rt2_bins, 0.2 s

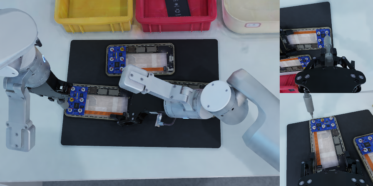R 412 120 24, 17 83 -54, 98 -20 1, 63. L 395 239 116, 1 0 -100, 13 99 0, 15. Camera 154 -1 861, 32 9 -94, 4 -100 -8

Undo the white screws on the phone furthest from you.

0 128 128 128 128 128 128 29 128 128 128 128 129 174 255
